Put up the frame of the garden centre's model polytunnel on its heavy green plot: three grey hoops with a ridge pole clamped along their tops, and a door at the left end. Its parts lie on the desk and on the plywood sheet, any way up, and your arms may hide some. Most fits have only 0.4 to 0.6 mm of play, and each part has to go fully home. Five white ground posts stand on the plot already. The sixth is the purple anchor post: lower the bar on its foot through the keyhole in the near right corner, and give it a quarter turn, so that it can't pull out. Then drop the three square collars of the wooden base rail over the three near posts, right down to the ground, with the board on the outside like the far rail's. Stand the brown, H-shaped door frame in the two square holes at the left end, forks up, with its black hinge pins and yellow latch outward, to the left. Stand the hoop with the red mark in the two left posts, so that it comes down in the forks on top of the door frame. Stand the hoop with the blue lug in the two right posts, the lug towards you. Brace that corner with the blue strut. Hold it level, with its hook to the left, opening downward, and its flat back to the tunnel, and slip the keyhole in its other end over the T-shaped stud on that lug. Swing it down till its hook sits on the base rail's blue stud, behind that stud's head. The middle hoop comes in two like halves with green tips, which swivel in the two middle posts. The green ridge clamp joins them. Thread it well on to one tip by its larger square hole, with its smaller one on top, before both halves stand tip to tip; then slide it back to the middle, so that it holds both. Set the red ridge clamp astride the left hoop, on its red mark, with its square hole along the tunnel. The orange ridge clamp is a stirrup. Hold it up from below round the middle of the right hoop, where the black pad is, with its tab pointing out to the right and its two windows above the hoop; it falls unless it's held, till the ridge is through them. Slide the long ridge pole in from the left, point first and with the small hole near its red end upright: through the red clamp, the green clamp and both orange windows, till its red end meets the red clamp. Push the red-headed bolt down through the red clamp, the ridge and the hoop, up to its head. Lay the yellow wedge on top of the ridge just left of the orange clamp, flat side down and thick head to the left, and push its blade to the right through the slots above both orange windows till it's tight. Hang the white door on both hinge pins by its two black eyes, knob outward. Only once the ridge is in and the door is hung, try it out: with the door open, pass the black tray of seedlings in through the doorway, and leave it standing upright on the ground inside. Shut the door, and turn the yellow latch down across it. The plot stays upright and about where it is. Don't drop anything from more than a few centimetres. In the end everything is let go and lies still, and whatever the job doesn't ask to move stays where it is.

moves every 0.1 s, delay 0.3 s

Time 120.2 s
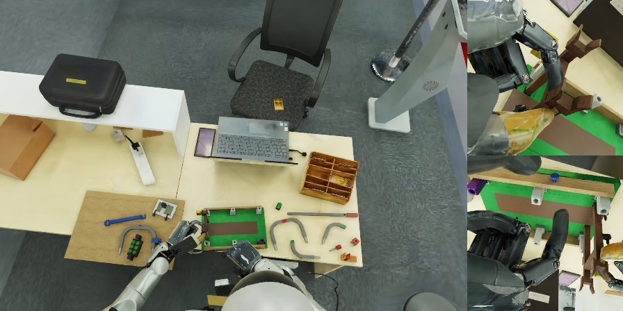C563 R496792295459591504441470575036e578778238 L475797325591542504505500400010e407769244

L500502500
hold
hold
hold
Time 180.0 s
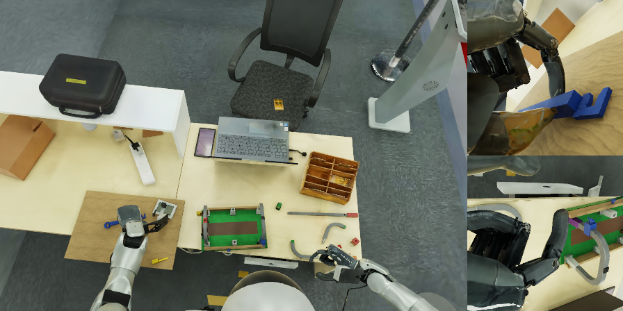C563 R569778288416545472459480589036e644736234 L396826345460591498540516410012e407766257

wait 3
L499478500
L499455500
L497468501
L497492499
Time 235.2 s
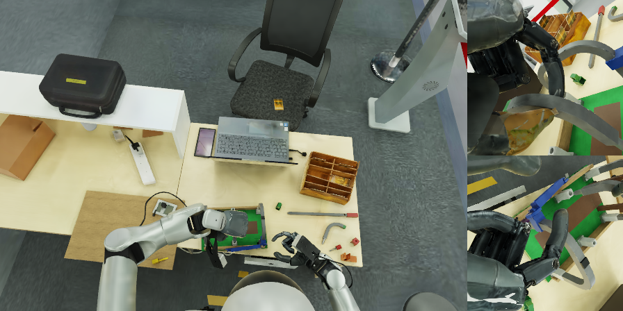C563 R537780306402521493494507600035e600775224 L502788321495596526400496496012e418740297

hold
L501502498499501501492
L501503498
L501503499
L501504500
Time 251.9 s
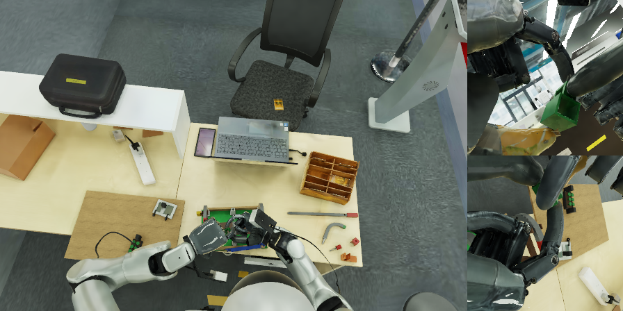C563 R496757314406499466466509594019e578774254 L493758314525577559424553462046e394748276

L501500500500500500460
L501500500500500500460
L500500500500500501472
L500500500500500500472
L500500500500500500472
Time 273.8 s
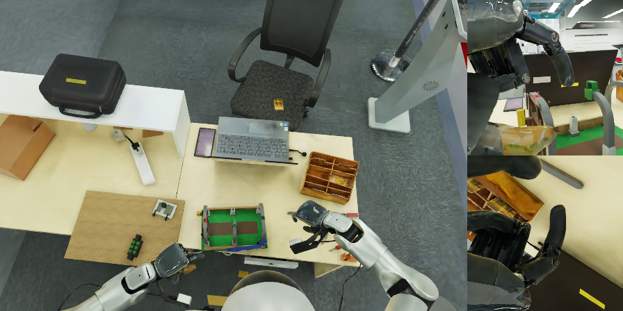C563 R565793329490599505424489565029e629744265 L469782294559576526448560439042e379749241

R531518498507495491500
R530519496506495491500
R529520497506495492500e503505488
R530522497506494492500e502507488
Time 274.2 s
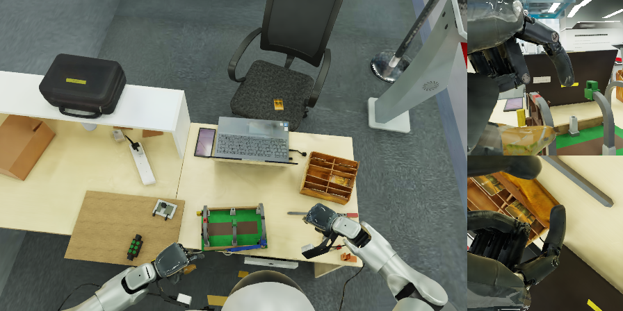C563 R578799329501599516418492557029e633742261 L469782294559576526448560439042e379749241

R527522496505495493500
R518514497503497495500
R512514499502499497500
R511515502502499497500
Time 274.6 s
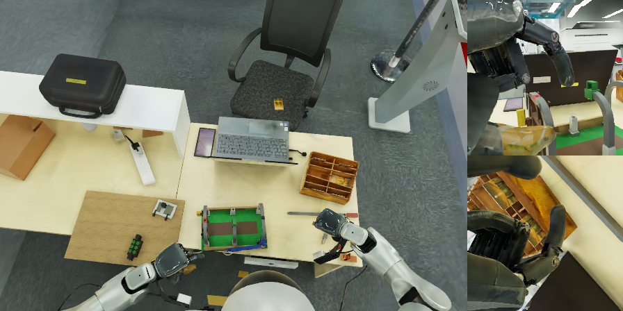C563 R590807329511596527413496549029e634743257 L469782294559576526448560439042e379749241

R509516501501499497500
R506512501501498498500
R505510500
R504508500
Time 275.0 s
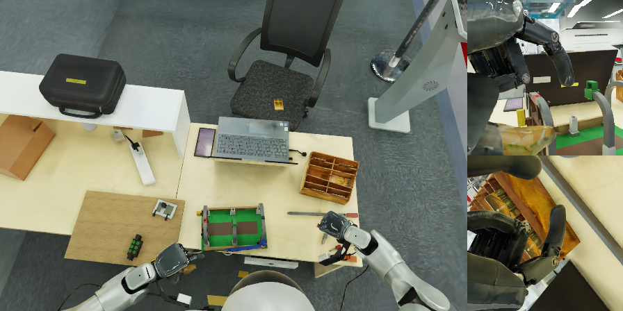C563 R595812329515594531412499547029e634744257 L469782294559576526448560439042e379749241

R503507500501499499500
R503507500
R504507500
R503507500500500499500
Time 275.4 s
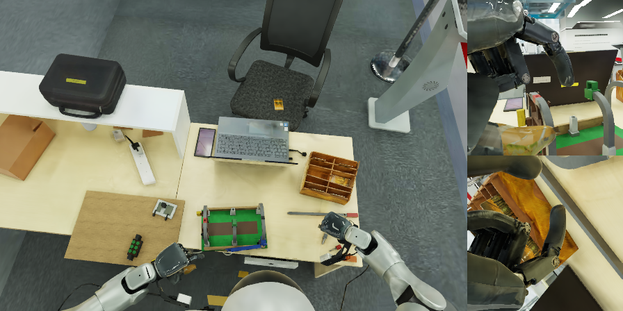C563 R597815330516593532411499545029e632745257 L469782294559576526448560439042e379749241

R502506500
R500503499
hold
hold
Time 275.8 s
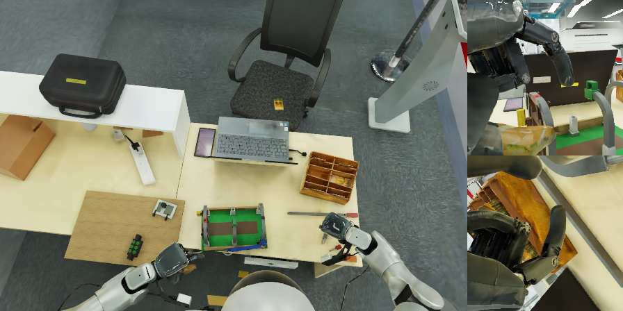C563 R599818330516593533411500545029e632746258 L469782294559576526448560439042e379749241

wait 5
R501503501
R502505502501501499500
R501506502
R500506502500501500500
R500506502
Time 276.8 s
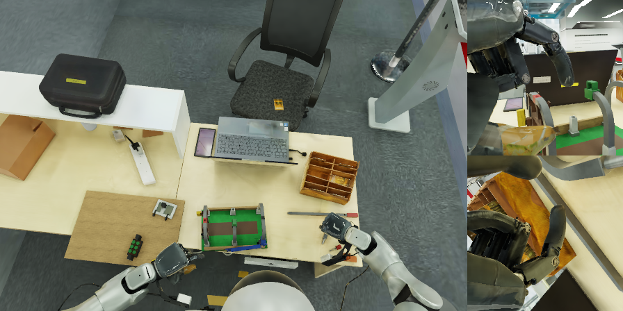C563 R599819330517593534411500545029e631747258 L469782294559576526448560439042e379749241

R500505502500501501500
R501505502
R501506502500501500500
R500505503
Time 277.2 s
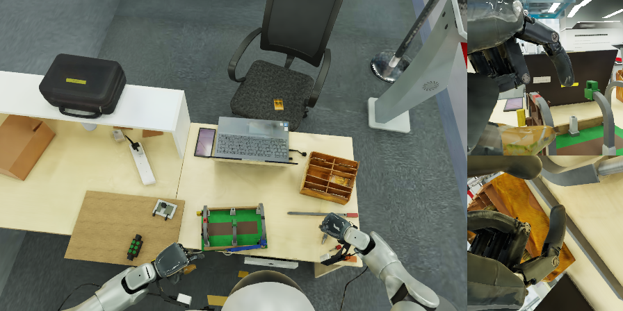C563 R600821331518592534411500546028e630748259 L469782294559576526448560439042e379749241

R500505503500501500500
R501505503
R500505503
R500505502
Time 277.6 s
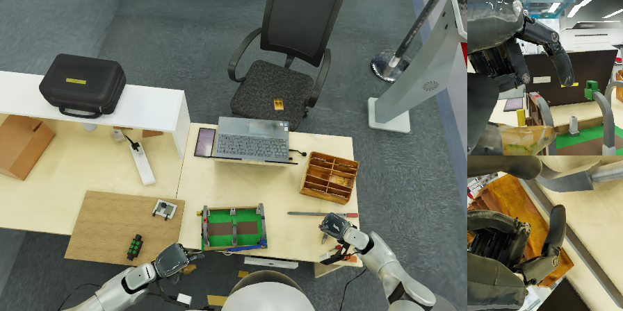C563 R600823332519592533412501548028e628749260 L469782294559576526448560439042e379749241

R500505503
R501505503
R500502502
hold
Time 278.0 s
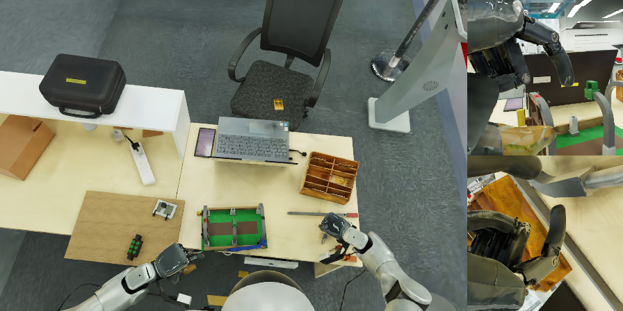C563 R601826332519592533412501548028e626751261 L469782294559576526448560439042e379749241

hold
hold
hold
R499499501500501500474
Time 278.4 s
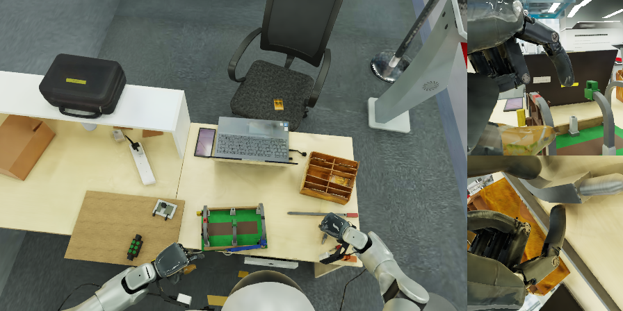C563 R601827333519593533412501548028e625751261 L469782294559576526448560439042e379749241

R499500501500501500474
R500500500500500501492
R500500500500500501493
R500500500500500500493
hold
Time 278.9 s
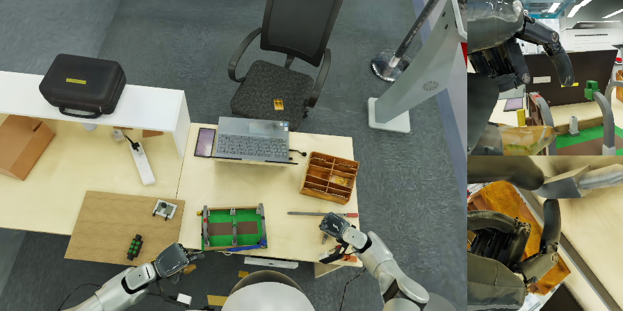C563 R601827333519593533413501548011e625751261 L469782294559576526448560439042e379749241

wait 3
R500478500
R500455500500501501493
R502466503
R502489502
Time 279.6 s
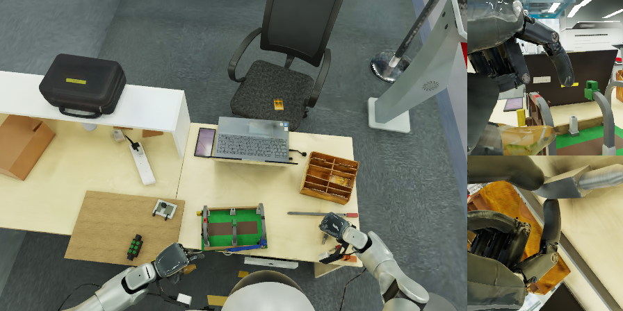C563 R601825332519593532412501548011e626751261 L469782294559576526448560439042e379749241

hold
hold
R493496496498501505493 L512493503499499496490
R485492493496502510493 L525485506498498492490
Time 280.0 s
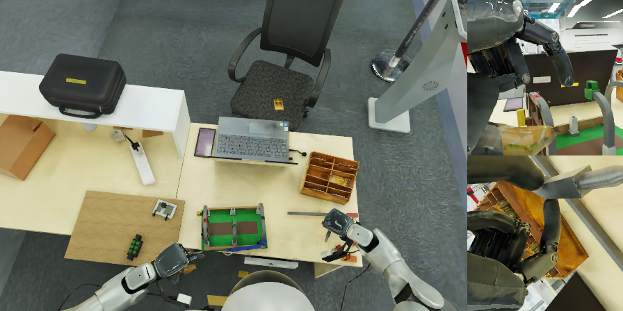C563 R601815333518593533413500549011e632746258 L469782294559576526448560439042e380750241

R483492491496502512493 L531481508498498490500
R483492491496501512493 L531480508498498490500
R483492490496501512493 L532479508498498490500e526523500
R483492491496502512493 L531480508498498490500e528523499
R484493491496502512493 L532480507498497490500
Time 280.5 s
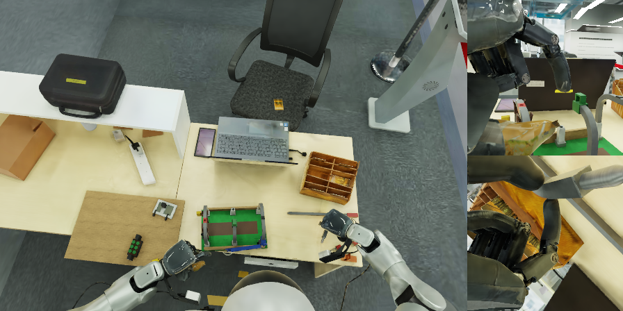C563 R595812330505596528415490551011e632746257 L478777297566571525456563436032e385755242

R483492491496501512493 L532480507498497490500
R483492491496501512493 L531480507498498490500
R483491491496501512493 L531481508498498490500
R483491491495502512493e502498499 L532480508498497490500
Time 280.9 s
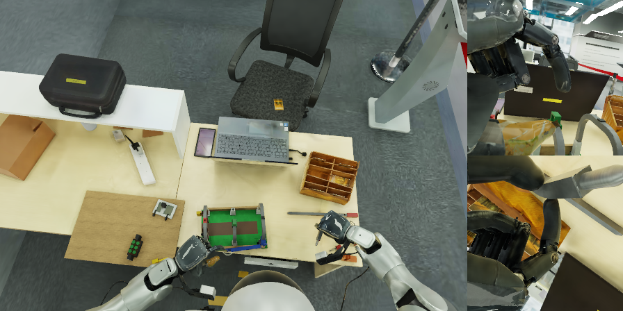C563 R588809327489597522419478554011e633746255 L491769300574563526467566432032e396763242

R484491491495502512493e502497499 L531480507498497490500
R485489492496501511493 L531480507498498490500
R485488492496501511493 L532479507498498490500
R485489492495501511493 L531479507498498490500
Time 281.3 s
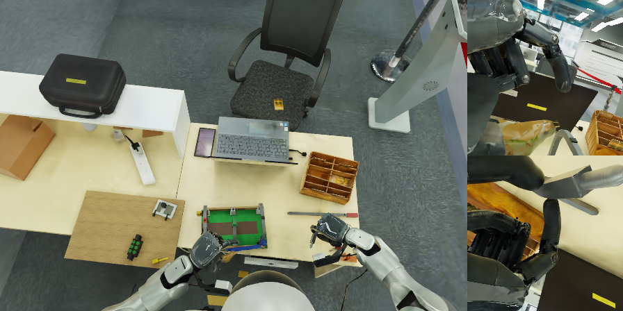C563 R580805323471595516425468558011e633747254 L503762302580553527479567429032e408769244

R485488492495502512493 L533486508498498492500
R484487492495502513493 L535493510499498494500
R486488492495501511493 L533494509499499494500
R483486491494502513493 L519494505500500496500
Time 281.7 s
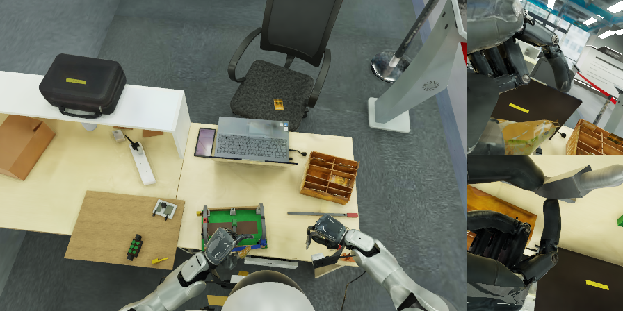C563 R574800320456589510433460562011e634747253 L515756305586544527490566426032e421773246

R479482489492502517493 L507496502
R478482488492502517493 L501498501e504501496
R478481488492502517493 Le504501495
R481481490491503517493
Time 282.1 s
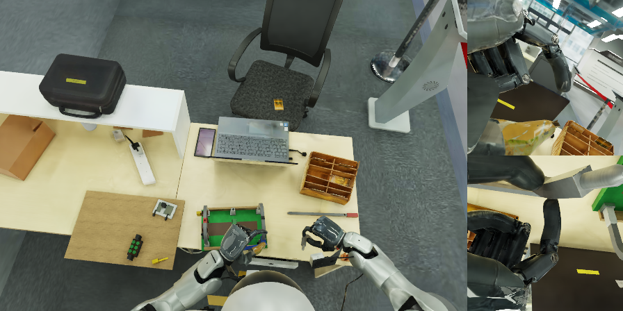C563 R567793317439579504443453568011e634748251 L525754308588539528495566425032e432774249

R484481491491503517493
R486480492491503517493
R486480493491502517493
R487480494492502517493
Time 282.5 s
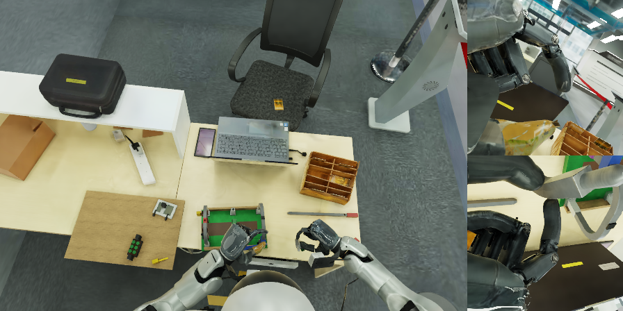C563 R559785312421562498459450576011e633750248 L526754308588539528495566425032e434774248

R487480493492503517493
R488480493491503517493
R488481494490503517493
R490482496491503517493
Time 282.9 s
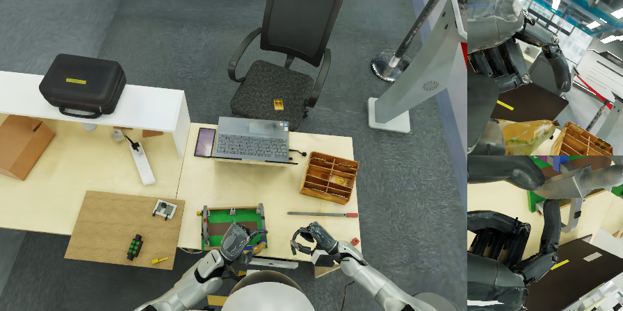C563 R553776310408540495474452584011e632753246 L526754308588539528495566425032e434774248

R492483496491503517493
R494484498490503516493
R494485498490503516493
R495486499491503517493
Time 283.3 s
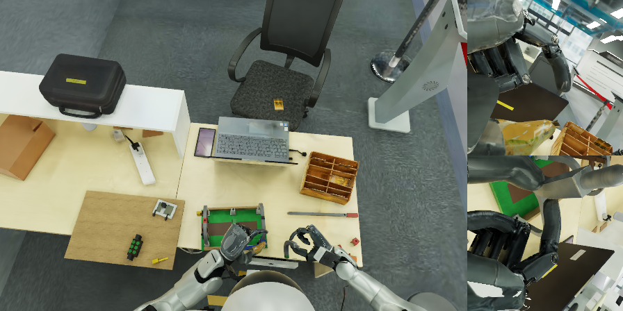C563 R549768308401515495489460591011e629756243 L526754308588539528495566425032e434774248

R496486499491503517493e486515486
R496487500490503516493e485516484
R497488499489503517493
R497489500490503517493
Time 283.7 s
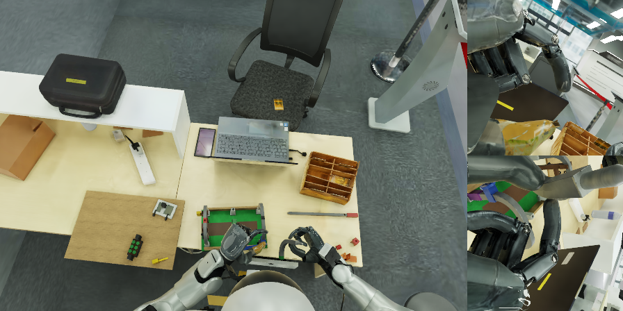C563 R547761308401490499502472596011e626760240 L526754308588539528495566425031e434774248

R498491501490503516493
R498493501490503516493
R499494501490503517493e478515483
R500495502490503517493e475516481
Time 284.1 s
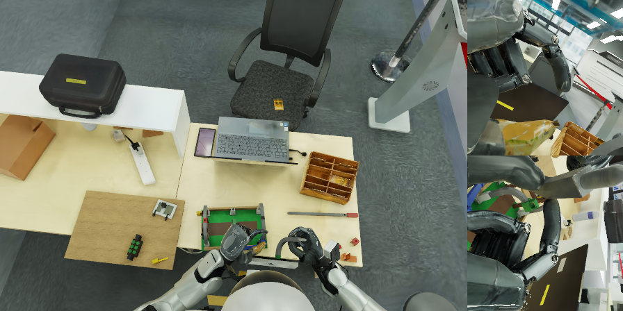C563 R546756308406467506511489599011e620765235 L526754308588539528495566425031e434774248

R500497502489504517493
R500498502489503516493
R500499502490503516493
R499501502490503516493e473510484
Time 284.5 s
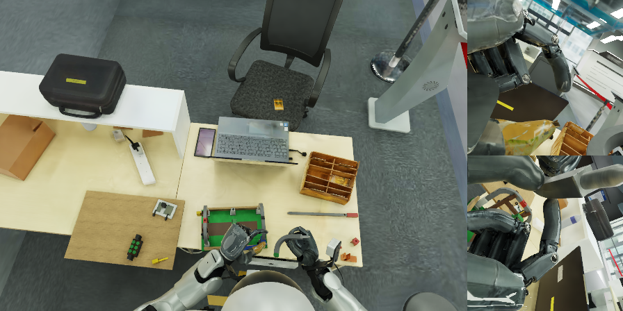C563 R545754309417447517515507599011e612770229 L526754308588539528495566425031e434774248

R498503502489503517493e470510482
R498506502489504517493
R497507502490504516493 Le503501496
R497510502489503516493 Le503501496
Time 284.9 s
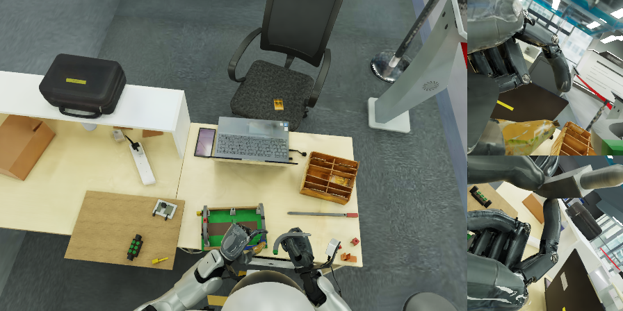C563 R545753310432432529515525596011e604774224 L526754308588539528495566425031e434774248

R496512502489503517493
R496512502490503515493e467503485
R496509502492502512493e469501485
R498508501493503510493
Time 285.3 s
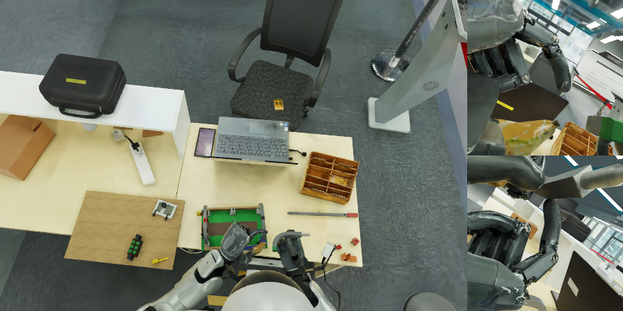C563 R544756311452424543511543590011e593776219 L526754308588539528495566425031e434774247

R499506501496502506493
R499506501497501505493
R498506501496501506493
R498506500495501507493e481498491
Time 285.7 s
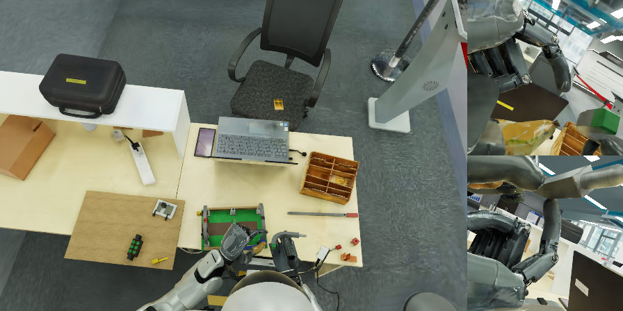C563 R542759311466422552506553584011e583777215 L526754308588539528495566425031e434774247

R498506501495502507493e479497490
R499506500495502506493
R499504500497501503493
hold
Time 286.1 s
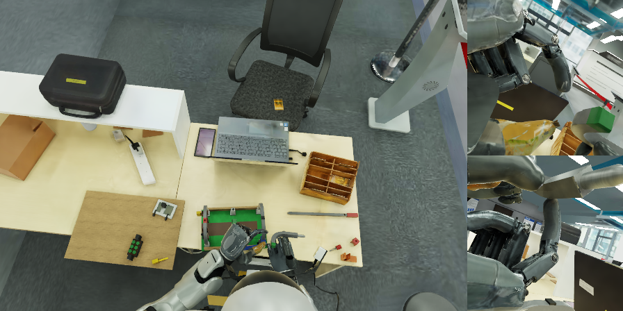C563 R542761312473422556502558581011e578777213 L526754308588539528495566425031e434774247

hold
hold
hold
L507503502499499500500
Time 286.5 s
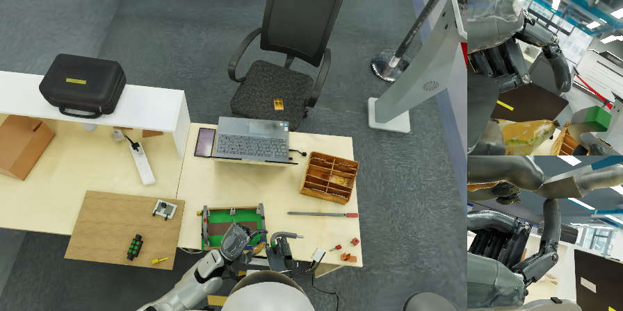C563 R541762312477423559500561580011e575776212 L526754308588539528495566425031e435774247

L512505503
L513504503498499499500
L508501502
L506501502
L506502502
L507501502
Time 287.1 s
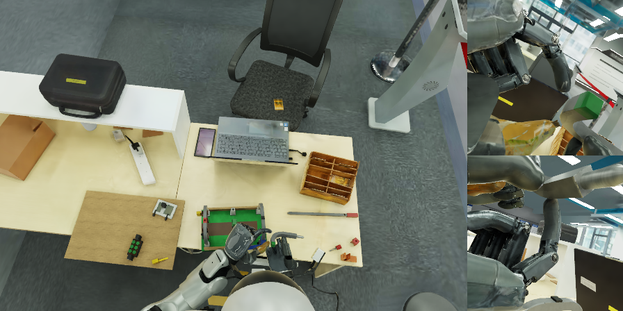C563 R541762312477423559501561579011e575776212 L529756309588539528496565424031e438774247

L507501502
L506501502
L505501501
L505500501
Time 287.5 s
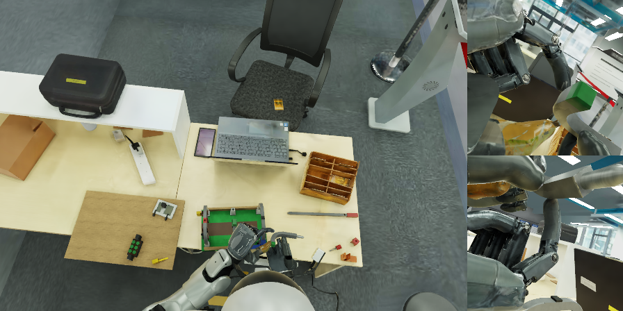C563 R541762312477423559501561579011e575776212 L532757310588539528496564424031e440774247

L504500501
L502499501
hold
hold
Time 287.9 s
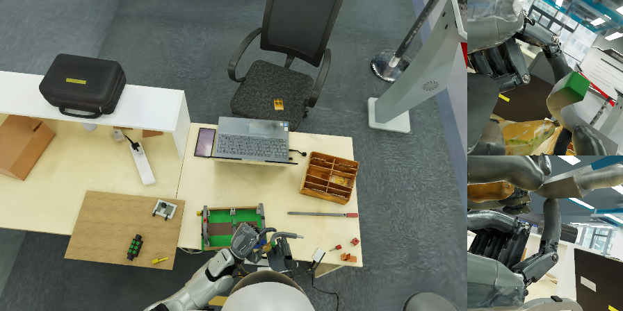C563 R541762312477423559501561579011e575776212 L533758310588539528496564424031e442773248

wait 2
L500500500500499500470
L500500500499499500470
L500500499499500500492
L500500499500500500492
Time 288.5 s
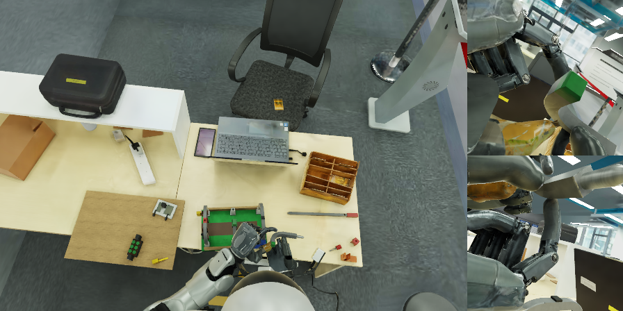C563 R541762312477423559501561579011e575776212 L534757311588539529496565424022e443773248

L500500499500500500493
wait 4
R500500500500500500523
R501500500500500500523
R500500500500500500514
hold
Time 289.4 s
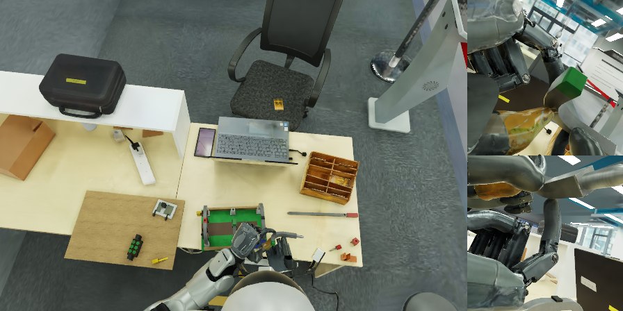C563 R541762312477423559501561579011e575776212 L534757311587539529497565424011e443773248

hold
hold
hold
hold
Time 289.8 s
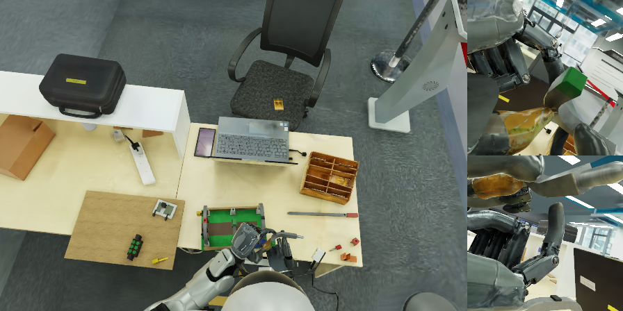C563 R542762312477423559501561579025e575776211 L534757310587539529497564424011e443773248

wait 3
R502507495
R504512491
R504514490
R503508494
R503507495
R503507495e496498493
R503508495e495497493
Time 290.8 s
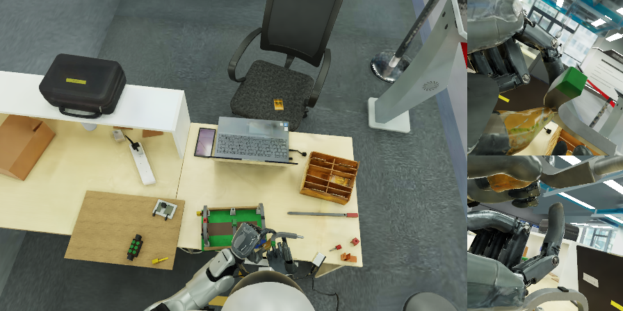C563 R542766309477423559501561579025e577776209 L534757310587539529497564424011e443773248

R502507496
R502506496
R502505496
R502506496
